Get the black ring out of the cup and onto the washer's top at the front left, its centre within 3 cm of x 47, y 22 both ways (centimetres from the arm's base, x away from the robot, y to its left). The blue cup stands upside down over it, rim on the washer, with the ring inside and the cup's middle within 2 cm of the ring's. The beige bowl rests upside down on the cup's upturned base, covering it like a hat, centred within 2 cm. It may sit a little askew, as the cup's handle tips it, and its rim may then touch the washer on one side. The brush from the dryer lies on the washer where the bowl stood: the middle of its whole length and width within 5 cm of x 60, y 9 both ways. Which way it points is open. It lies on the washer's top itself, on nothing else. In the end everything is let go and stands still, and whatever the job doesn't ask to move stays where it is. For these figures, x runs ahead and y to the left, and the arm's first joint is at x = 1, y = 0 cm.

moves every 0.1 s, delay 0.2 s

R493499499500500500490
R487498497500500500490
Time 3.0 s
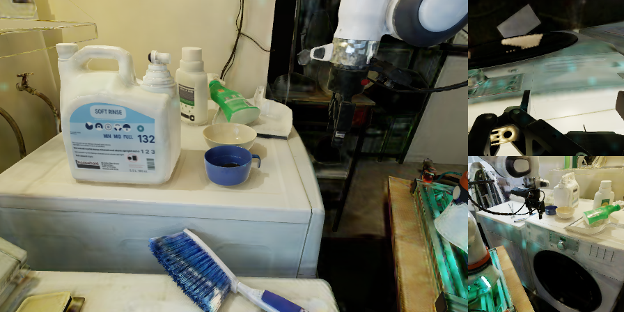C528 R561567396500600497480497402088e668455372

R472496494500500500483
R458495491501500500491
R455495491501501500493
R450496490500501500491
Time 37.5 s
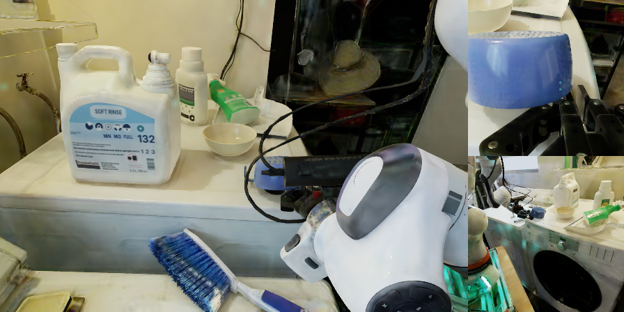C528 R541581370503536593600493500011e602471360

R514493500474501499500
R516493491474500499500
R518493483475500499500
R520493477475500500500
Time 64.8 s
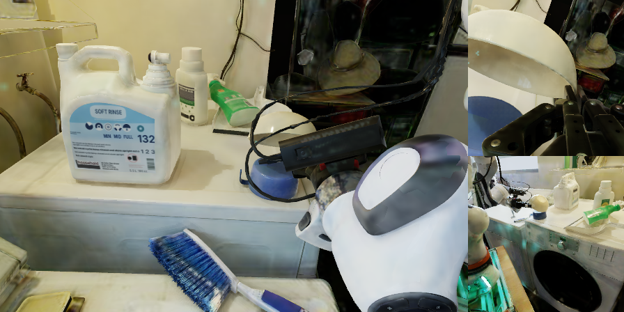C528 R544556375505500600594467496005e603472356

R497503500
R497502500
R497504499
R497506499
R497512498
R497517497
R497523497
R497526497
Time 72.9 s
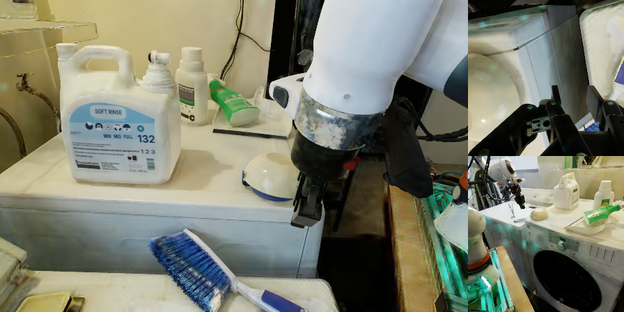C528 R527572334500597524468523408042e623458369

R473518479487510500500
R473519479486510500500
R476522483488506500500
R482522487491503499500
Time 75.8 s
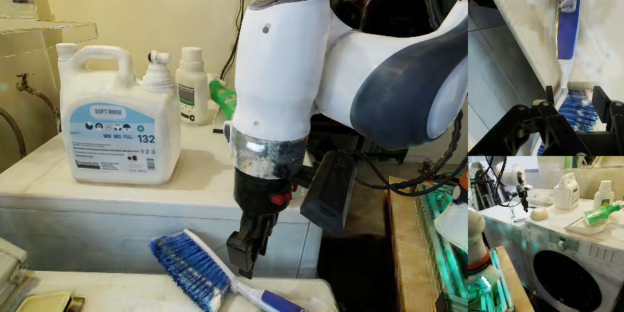C528 R511586323499600500453500412045e607465369

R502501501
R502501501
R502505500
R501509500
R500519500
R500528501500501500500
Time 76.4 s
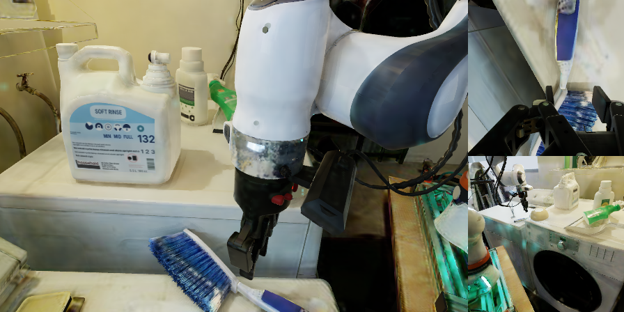C528 R511586322500600500453500411045e606466370

R499534502
R499536503501502500500
R498534504
R498530505503502501500
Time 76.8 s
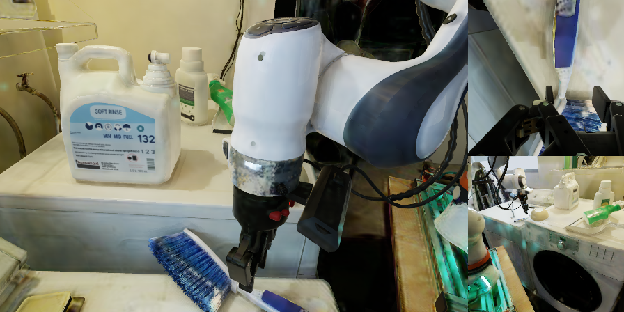C528 R511593321501600498453498412045e604468369

R498525505504501501500
R498521505504501502500
R498514504504501502500
R498510504504502502500
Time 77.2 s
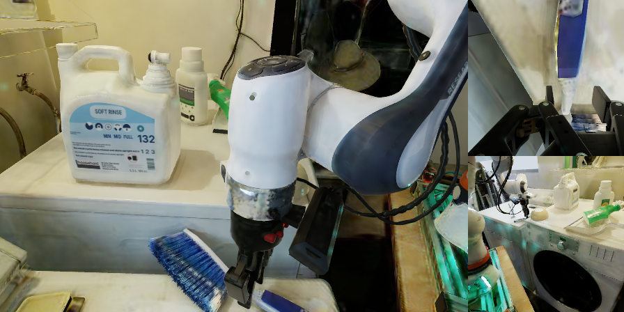C528 R511602322502600497453498412045e599471369

R498505504504502502460
R498503504504501502460
R498501504504501502460
R498501504504501502469
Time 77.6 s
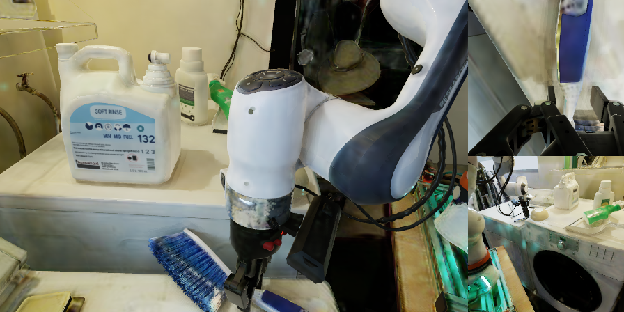C528 R511604322502600497453498412037e598473369

R498501504504501502478
R498501504504501502481
R498498504504501502481
R499495503503501501481
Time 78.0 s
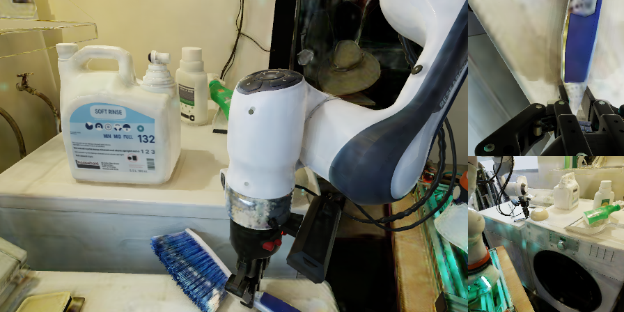C528 R511605322501600497453498412019e598473369

R499486503
R499477503
R500462503
R502450504
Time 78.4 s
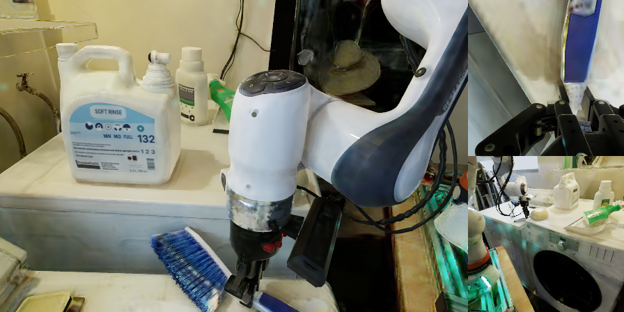C528 R510604322500600499453499412019e598472369

R504443503
R506440501
R508450501
R508461501
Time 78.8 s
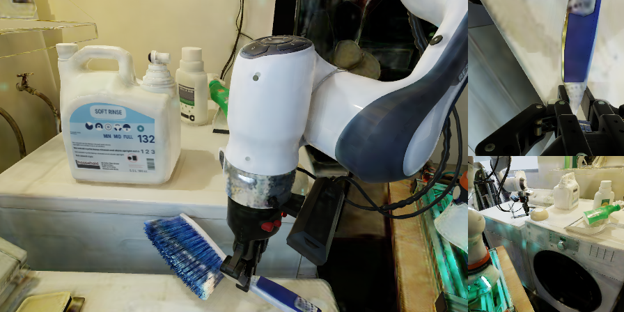C528 R509592322498600500452499412018e603469369

R508475501
R508486501
R507492500
R507493499499499497490
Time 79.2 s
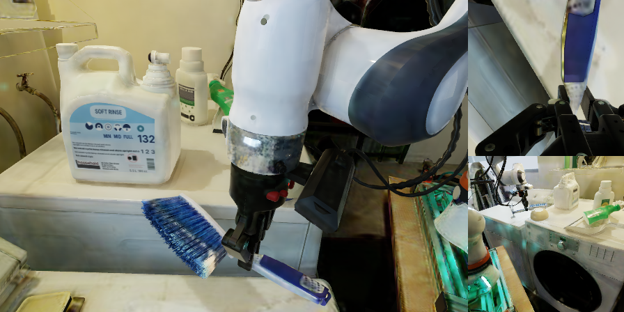C528 R509584323498600501451500413018e607466369

R507493499
R507493499
R506493499
R506493499
R506493499
R506493499
R506493499
R505493499
R504494500
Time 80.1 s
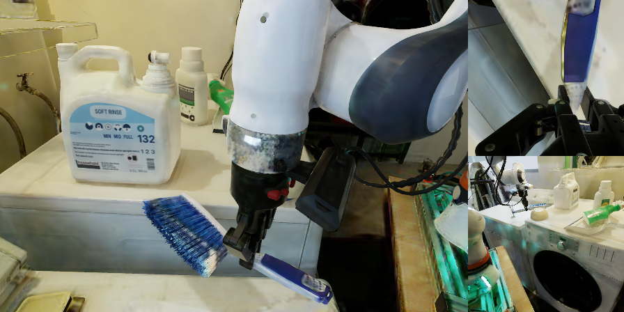C528 R510583323499600501451500413018e607465369

R502496500
R501498501
hold
hold
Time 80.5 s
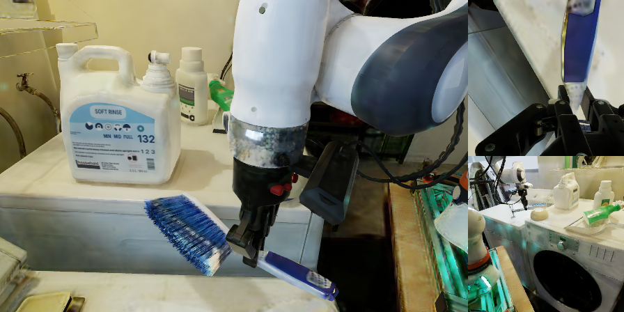C528 R511582322500600500452500412018e608465369

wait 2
R501495504500499500490
R503489506
R507473513500497500490
R511458520500495501490
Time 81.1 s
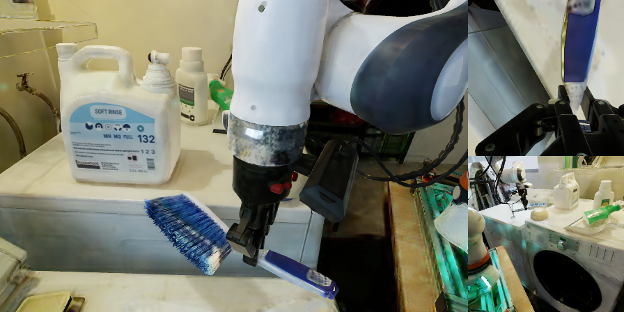C528 R511581323501600500452500412018e609464370

R517447531500493501490
R522442540500493501490
R526451544501493501490
R527463545501494501490
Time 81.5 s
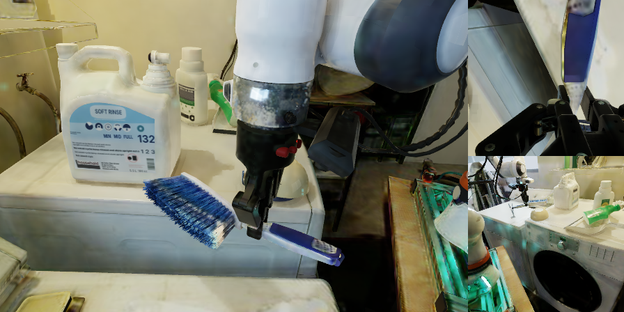C528 R513568329501600499458500409018e617460372

R527473544501494501490
R520486532501496501490
R519491534500496501490
R519494537500496501490
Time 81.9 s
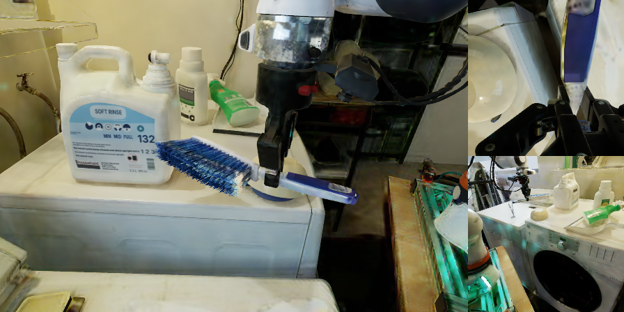C528 R518557340501600500463500407018e627456373

R521493543500496501490
R517494536500497501490
R517495537500497502490
R518497538500496502490
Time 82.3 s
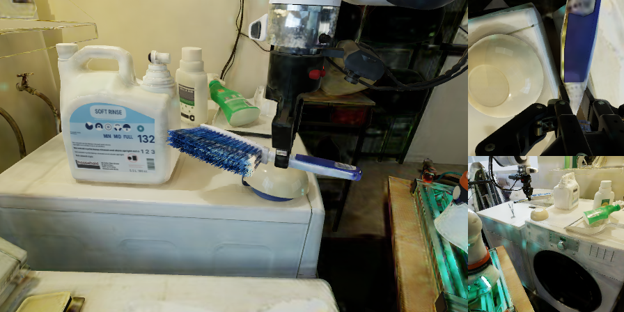C528 R523555350501600500467500405018e634454374

R520498544500496502490
R516499536500497502490
R515499537500497502490
R515500539500496502490
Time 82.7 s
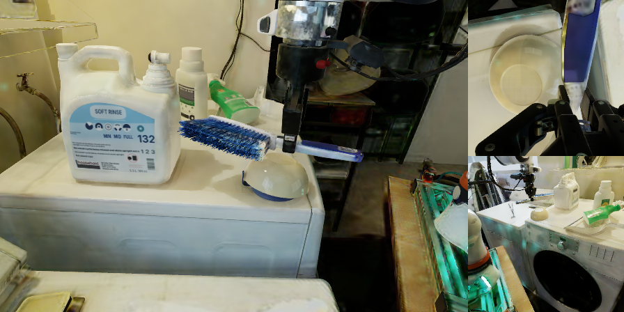C528 R527553361502600500472500404018e641453375

R516501544500496502490
R513501536500497502490
R512501537500497502490
R511501539500496502490
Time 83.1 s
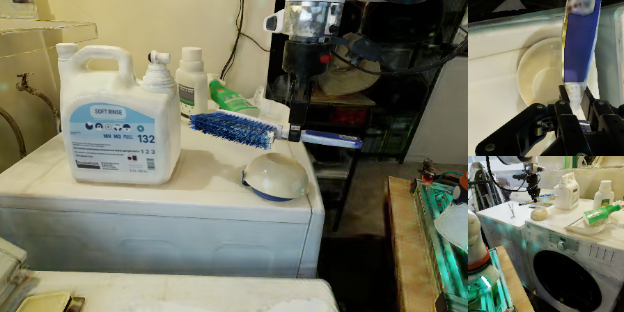C528 R532553372502600500476500403018e646452376

R511502544500495502490
R508502537501497503490
R507503539501497503490
R505504541501496503490
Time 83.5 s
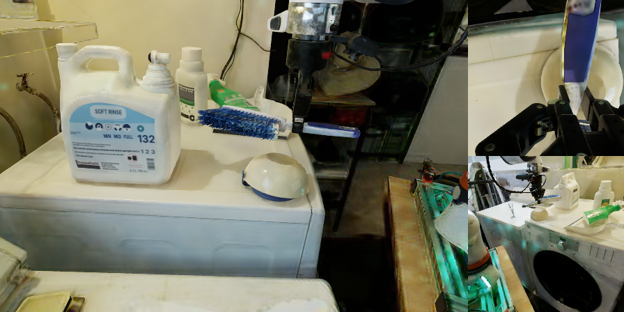C528 R535553383502600499480499402018e649452377

R504506548502495503490
R501505540502496503490
R496509542502496503490
R491512543503495503490
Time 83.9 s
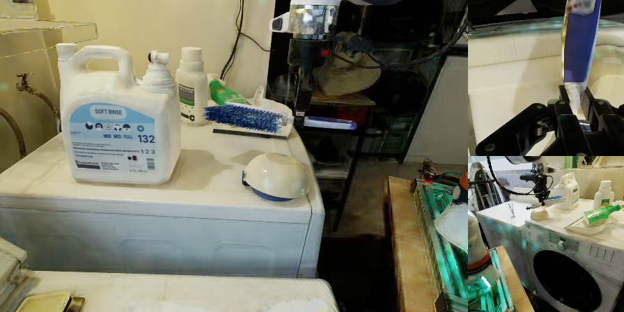C528 R538554395502600497484498401018e650452378

R487516548503495503490
R479523549504495502490
R472528547504496501490
R466531543504496501490
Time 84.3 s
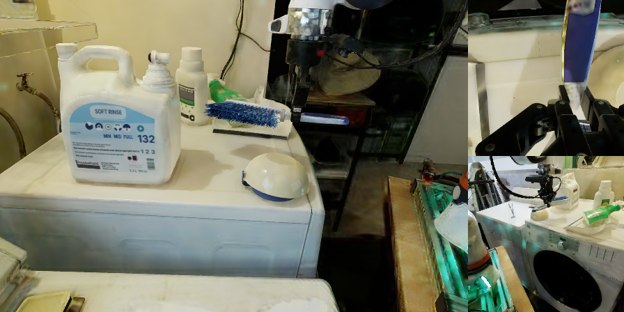C528 R538556404501600497488497401018e648452379

R461535537503497501490
R459539532503497501490
R459539528503498501490
R462542522503499501490
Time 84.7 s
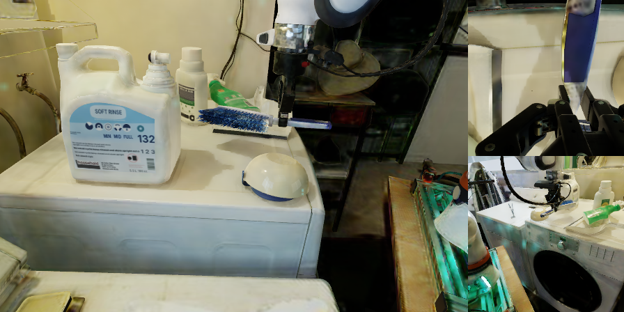C528 R531565414500600497491497400018e637454383

R465544519
R473540515
R479534512
R485525510
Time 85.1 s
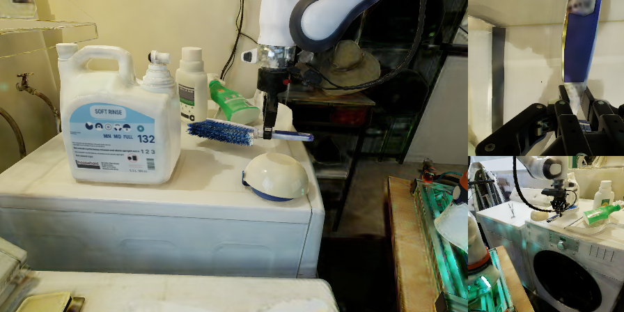C528 R524575417501600498492498400018e627456386

R487517509
R489510508
R491508507
R491507507
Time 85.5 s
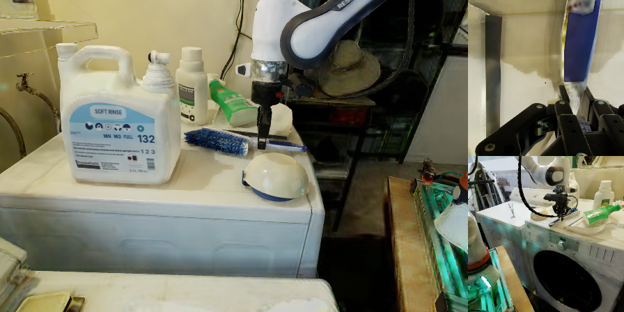C528 R522582418501600498492499400018e621458387

R492507507
R492506507502500501523
R492506507502500501523
R492506507502500501523
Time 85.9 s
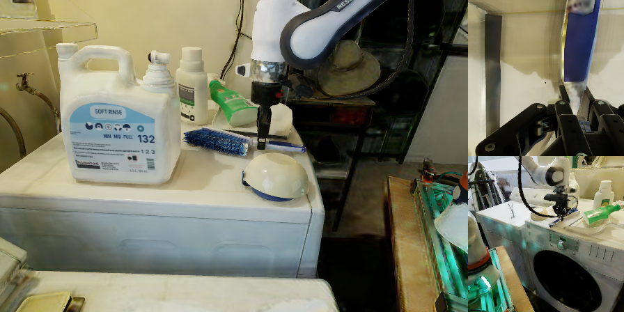C528 R522582418501600498492499400018e621458387

R492507507502500501513
R492503506
R493499506
R494484506
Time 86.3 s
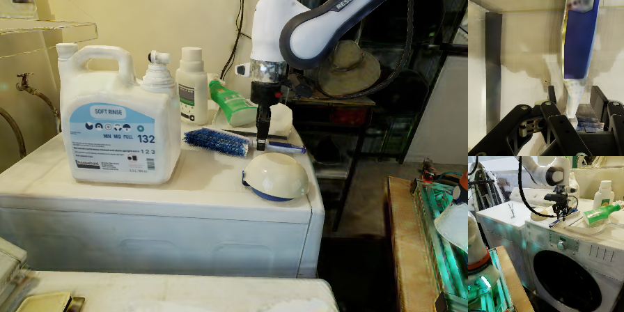C528 R521582418501600499492499400041e621458387

R495471505
R498457505
R501446504
R503451504
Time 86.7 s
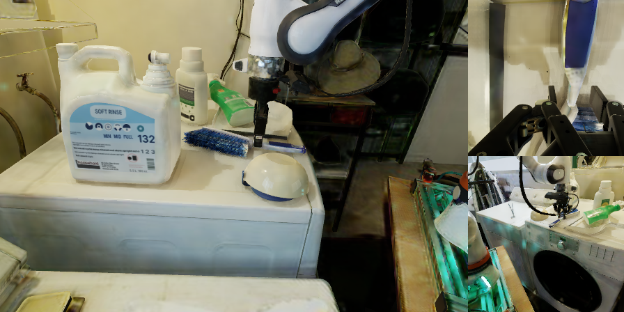C528 R519578419500600499492499400040e621458387

R505461504
R505478504
R505492505
R504500505
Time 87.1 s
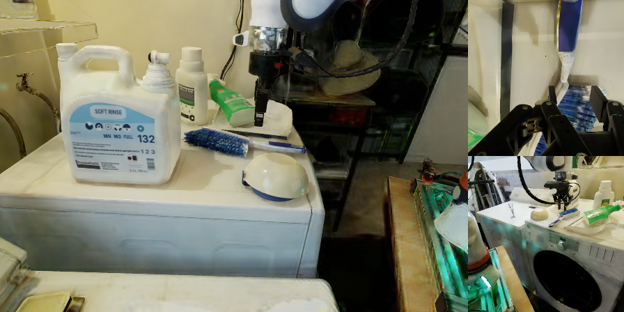C528 R519564418499600498492498400040e627456386

R503502506
R503502506
R503502506
R503502506
R503502506
R502502505
R501502503
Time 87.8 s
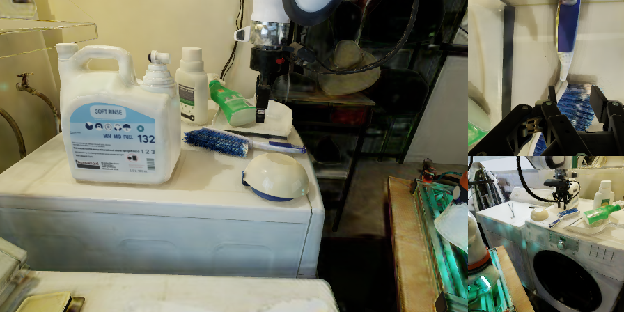C528 R519562419499600499492499400040e628456386

hold
hold
hold
hold
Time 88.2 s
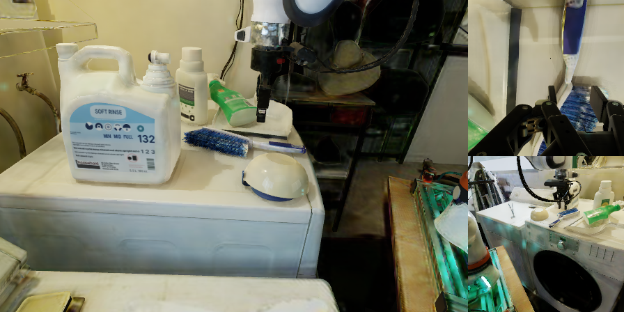C528 R520562420500600500493500400040e628456386

hold
hold
hold
hold
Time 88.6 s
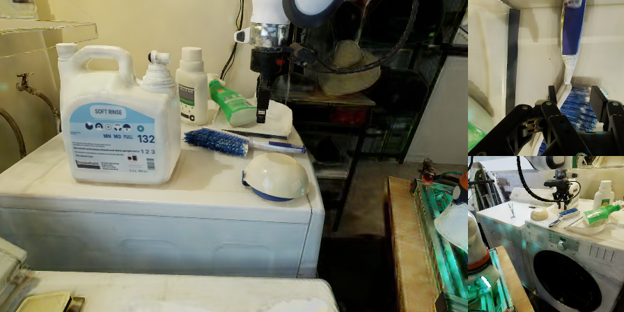C528 R520563420500600500492500400040e627456386

hold
hold
hold
hold
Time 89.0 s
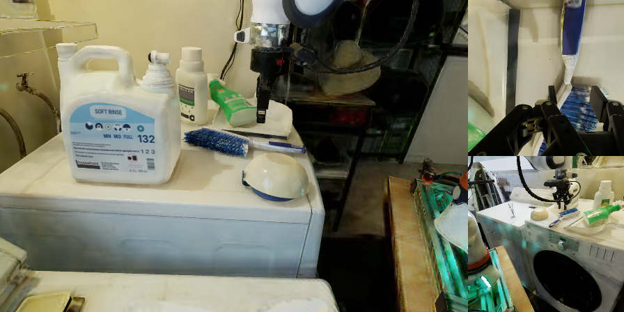C528 R520563420500600500492500400040e627456386

hold
hold
hold
hold
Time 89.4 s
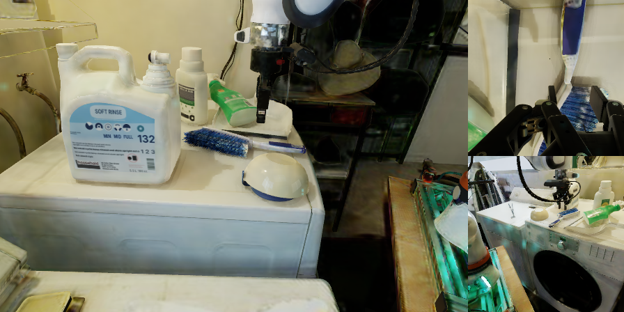C528 R520563420500600500492500400040e627456386

hold
hold
hold
hold
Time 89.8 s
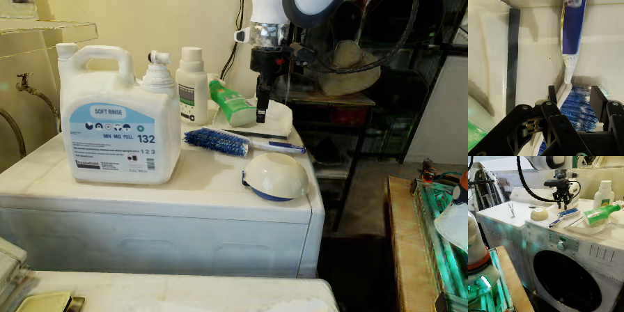C528 R520563420500600500492500400040e627456386

done
